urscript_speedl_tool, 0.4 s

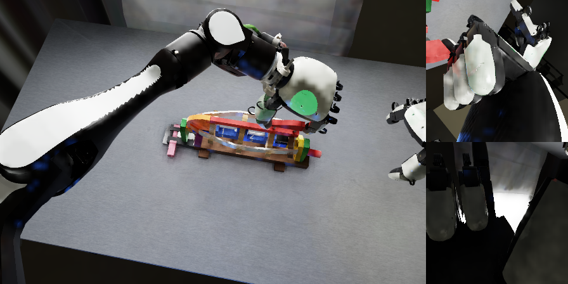R 361 611 263, -49 85 19, -9 17 -98, 89, tips 35 133 69, 38 18 82, 24 77 -1, 40 74 -13, 55 71 -26. L 146 582 293, -4 96 -29, 98 -1 -18, 58, tips 18 -113 85, 20 -32 92, 15 -74 14, 32 -73 3, 49 -72 -7. Camera 750, 0 92 40, 100 0 0

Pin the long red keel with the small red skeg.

speedl(in_tool([0.000, 0.000, 0.000, 0.00, 0.00, 0.00]), a=5) # right
rq_move(4) # right
set_thumb([0.000, 0.000, 0.000]) # right
set_index([0.000, 0.000, 0.000]) # right
set_middle([0.000, 0.000, 0.000]) # right
set_ring([0.000, 0.000, 0.000]) # right
set_little([0.000, 0.000, 0.000]) # right
speedl(in_tool([0.009, 0.000, 0.024, 0.00, 0.00, 0.00]), a=5) # left
rq_move(217) # left
set_thumb([0.000, 0.000, 0.000]) # left
set_index([0.000, 0.000, 0.000]) # left
set_middle([0.000, 0.000, 0.000]) # left
set_ring([0.000, 0.000, 0.000]) # left
set_little([0.000, 0.000, 0.000]) # left
